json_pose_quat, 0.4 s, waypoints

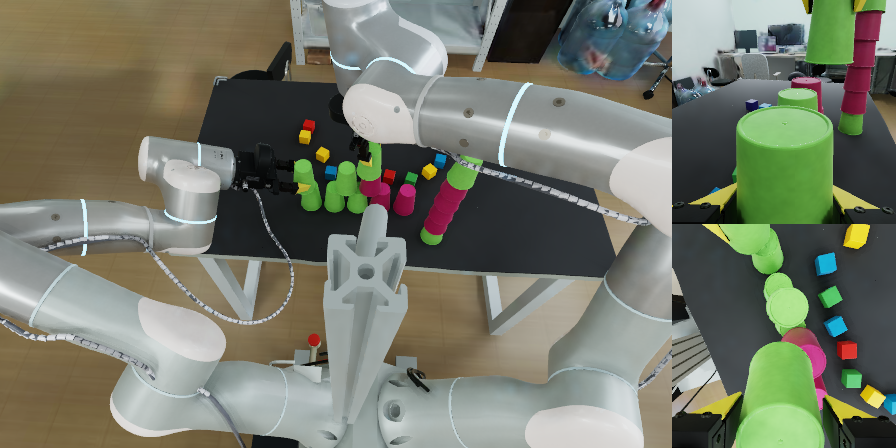R 512 7 258, -3 -8 -100, 95 -32 0, 47. L 524 175 136, 22 -90 -38, -97 -24 0, 54. Camera -90 49 962, 50 3 -86, 6 -100 0
{"right": {"position": [0.512, 0.007, 0.258], "rotation": [0.022, 0.812, 0.583, -0.034], "gripper": 0.047}, "left": {"position": [0.524, 0.175, 0.136], "rotation": [0.346, 0.653, -0.512, 0.437], "gripper": 0.054}}

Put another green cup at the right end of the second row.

{"right": {"position": [0.536, -0.053, 0.244], "rotation": [0.023, 0.816, 0.576, -0.041], "gripper": 0.040}, "left": {"position": [0.538, 0.132, 0.124], "rotation": [0.350, 0.654, -0.501, 0.446], "gripper": 0.044}}
